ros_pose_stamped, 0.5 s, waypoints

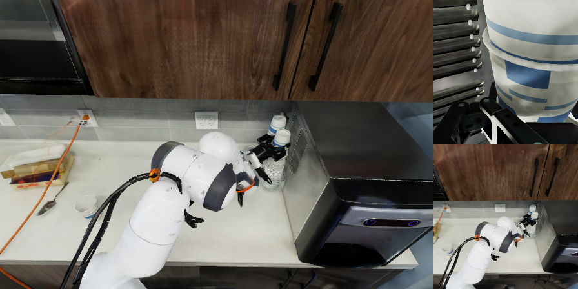R 643 -533 300, 43 -86 27, 89 45 -1, 73. Camera -150 -208 1004, 73 -2 -68, -1 -100 2
pose: {position: {x: 0.6430, y: -0.5328, z: 0.3000}, orientation: {x: 0.314, y: 0.516, z: -0.421, w: 0.677}}
gripper: {position: 0.0734}

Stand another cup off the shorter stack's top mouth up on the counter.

pose: {position: {x: 0.6341, y: -0.5010, z: 0.3930}, orientation: {x: 0.251, y: 0.544, z: -0.472, w: 0.647}}
gripper: {position: 0.0730}
